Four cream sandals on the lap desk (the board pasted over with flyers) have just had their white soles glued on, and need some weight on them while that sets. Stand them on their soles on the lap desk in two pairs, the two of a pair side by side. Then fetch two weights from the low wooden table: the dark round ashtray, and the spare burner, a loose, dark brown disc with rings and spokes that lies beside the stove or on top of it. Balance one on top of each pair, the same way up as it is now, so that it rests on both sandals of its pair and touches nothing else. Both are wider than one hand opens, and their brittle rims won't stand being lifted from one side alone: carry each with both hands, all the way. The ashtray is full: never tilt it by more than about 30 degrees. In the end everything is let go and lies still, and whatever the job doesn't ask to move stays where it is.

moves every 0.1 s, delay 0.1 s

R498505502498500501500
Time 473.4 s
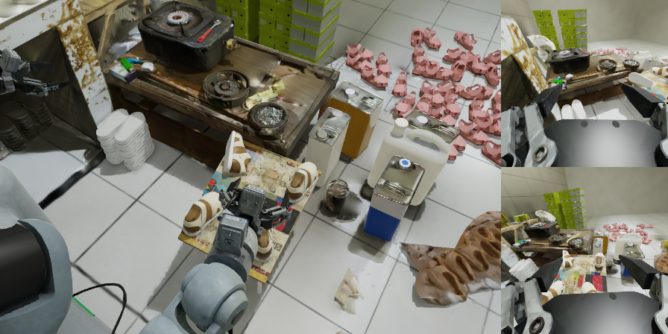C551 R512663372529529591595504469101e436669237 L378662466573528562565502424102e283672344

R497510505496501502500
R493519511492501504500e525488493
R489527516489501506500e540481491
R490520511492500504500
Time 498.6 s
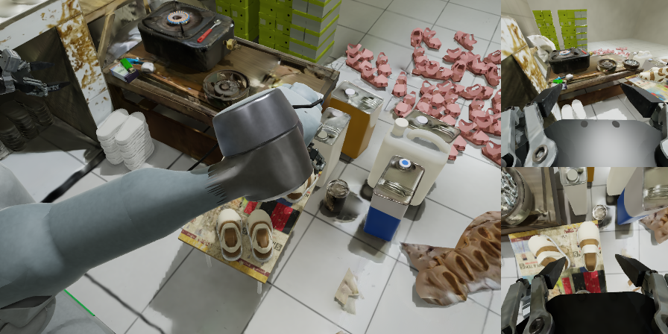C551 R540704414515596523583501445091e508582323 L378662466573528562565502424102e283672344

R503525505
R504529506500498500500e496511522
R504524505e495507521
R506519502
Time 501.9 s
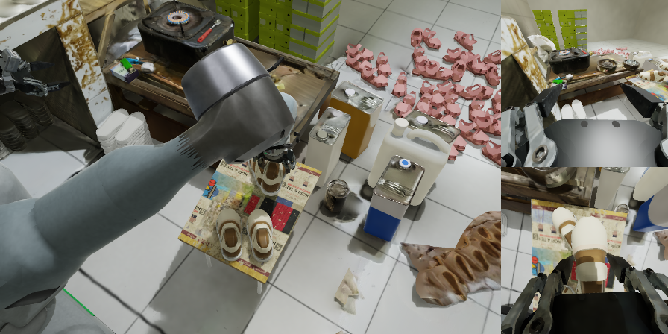C551 R517701410507596527598499478063e501567326 L378662466573528562565502424102e283672344

R457478491500484501490e484472492
R463486498501486500490e483477504
R481494499500492499490
R488508508500494500490
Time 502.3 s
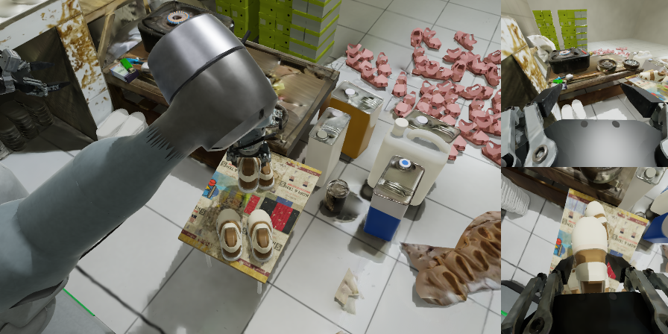C551 R502694408501596528600500497063e496559324 L378662466573528562565502424102e283672344

R488519518500492500490
R489516516500494500490e492504528
R494516518500495500490e491506529
R497522521500495499490
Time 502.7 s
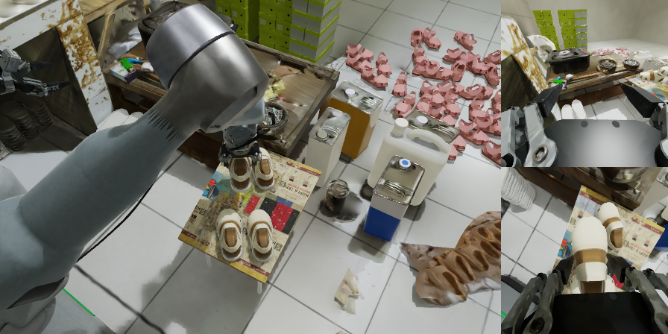C551 R497701414498596527600500506063e494562333 L378662466573528562565502424102e283672344

R496527523500495499490
R497516516501497500490
R498515517501497500490
R498519518500496500490
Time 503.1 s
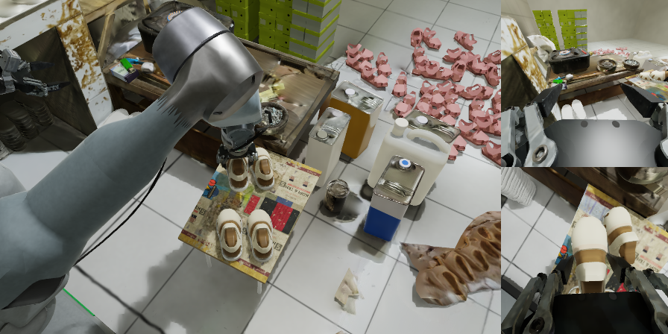C551 R496710421497596527599500512063e493568342 L378662466573528562565502424102e283672344

R496520517500496500490
R499514514
R500512511
R500511509501499500490
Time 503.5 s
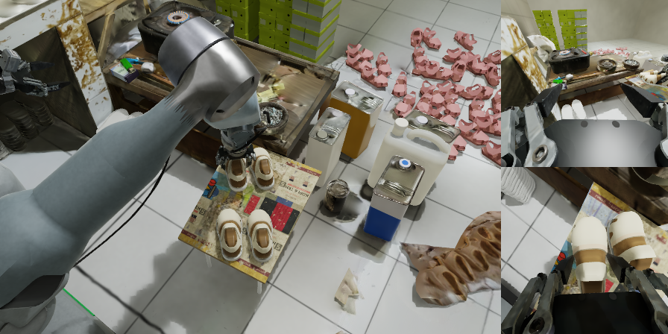C551 R494717425495596526599500516063e493574348 L378662466573528562565502424102e283672344

R501509507
R501507506501499500490
R500506506e505509500
R500505505e505509499
